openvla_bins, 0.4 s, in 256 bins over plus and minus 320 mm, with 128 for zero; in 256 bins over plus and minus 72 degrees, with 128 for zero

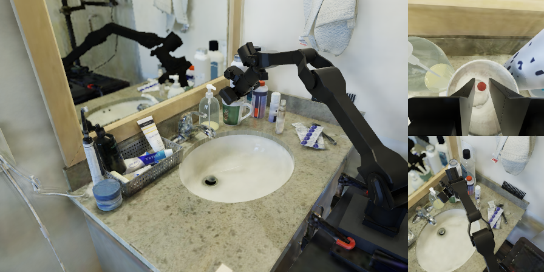R 108 -146 1083, -40 41 82, 69 -44 57, 20. Camera 524, -1 -86 -51

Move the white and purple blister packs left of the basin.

140 122 107 128 128 128 88
